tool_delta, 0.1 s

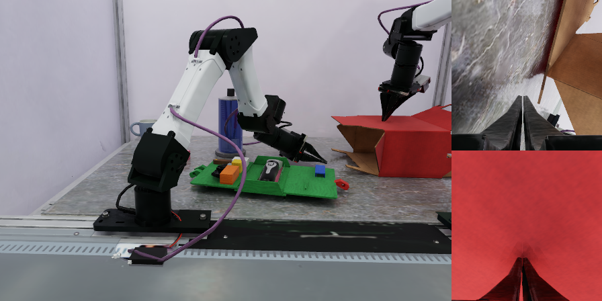R 454 160 952, -1 98 22, 60 18 -78, 0. L 268 277 910, 88 45 16, 44 -89 12, 0. Camera 300, 0 26 96, 100 0 0

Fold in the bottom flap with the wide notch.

R501507509497499499500 L513550497481499504500
